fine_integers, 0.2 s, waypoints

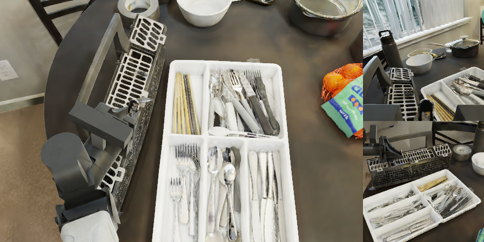R 469 149 185, 96 -25 -8, -26 -95 -19, 19. Camera 146 -12 759, 49 10 -87, 17 -99 -1
46948,14870,18497,22159,-5022,21021,1865

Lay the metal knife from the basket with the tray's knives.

46948,14869,18497,22172,-5009,21032,1066
